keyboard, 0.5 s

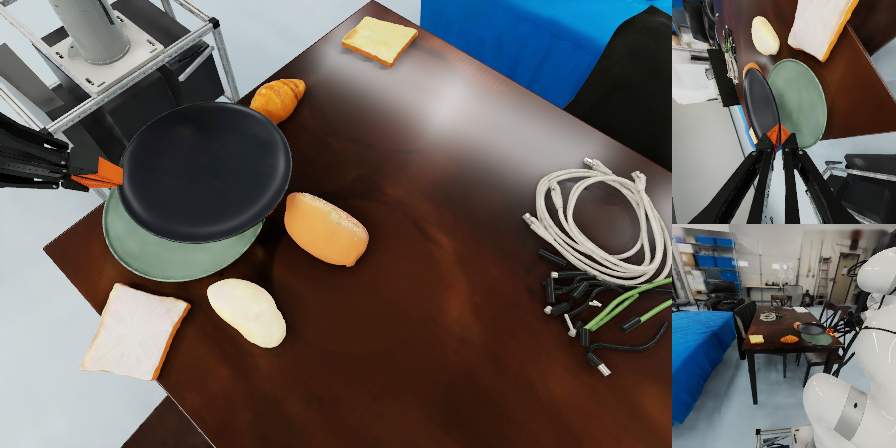R -324 534 350, 78 61 15, -60 79 -12, 6. Camera 633, 0 89 46, 100 0 0

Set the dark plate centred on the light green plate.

> a35 f49 s13 e2 x6
